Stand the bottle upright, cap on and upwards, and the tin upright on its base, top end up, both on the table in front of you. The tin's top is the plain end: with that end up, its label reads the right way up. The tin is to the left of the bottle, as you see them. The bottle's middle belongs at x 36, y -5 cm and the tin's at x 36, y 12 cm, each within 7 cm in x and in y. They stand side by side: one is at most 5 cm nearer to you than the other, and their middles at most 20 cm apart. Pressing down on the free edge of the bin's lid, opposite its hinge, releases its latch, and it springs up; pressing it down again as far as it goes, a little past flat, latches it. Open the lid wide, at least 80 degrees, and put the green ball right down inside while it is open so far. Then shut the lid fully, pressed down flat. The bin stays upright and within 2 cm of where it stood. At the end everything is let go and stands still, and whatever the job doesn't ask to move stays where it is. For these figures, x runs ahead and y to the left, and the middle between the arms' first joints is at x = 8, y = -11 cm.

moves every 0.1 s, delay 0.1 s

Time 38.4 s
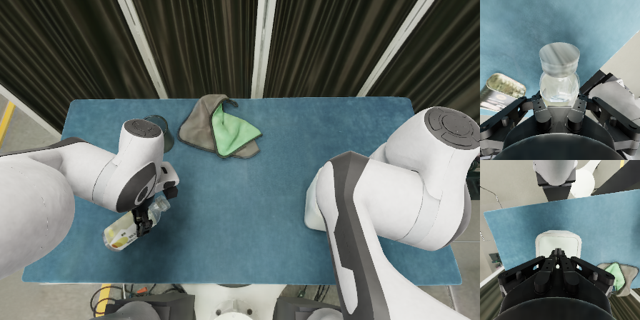C567 R566662292499600499401499516001e537560183 L433696285476590463549479416059e438550229

L557484499512530451490
L559486500512530450490
L560488501511530451490
L560490502510529451490
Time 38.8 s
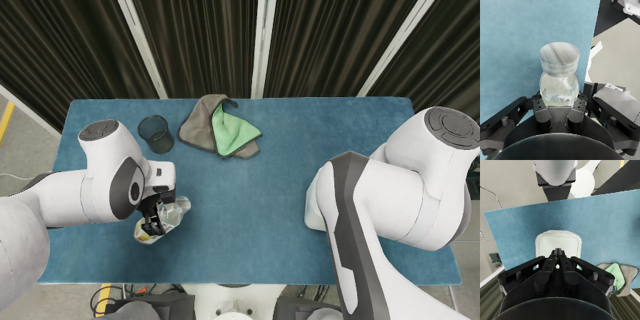C567 R566662292499600499401499516001e537560183 L452691287518594472508470405059e435550218

L556492501508527455490
L551494502506525459490
L543498505504522464490
L538502507503520469490
